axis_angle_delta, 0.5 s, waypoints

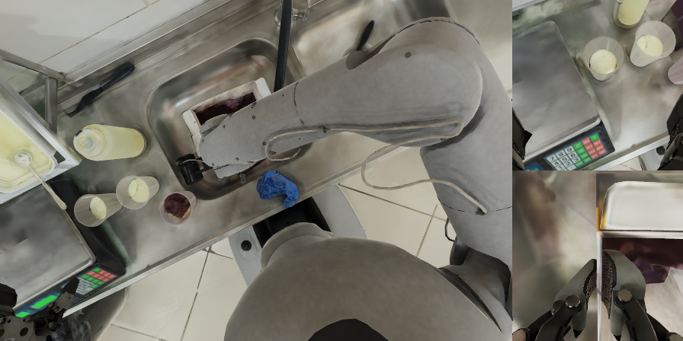R 328 57 140, 4 11 -99, 100 -5 3, 4. L 251 452 390, 73 -30 -61, -37 -93 1, 121. Camera 290 -13 889, -7 4 -100, -44 -90 0

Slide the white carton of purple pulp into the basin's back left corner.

right position: 1.9 2.9 0.5; rotation: 0.98 -0.21 -0.04 5.3; gripper: 0.0
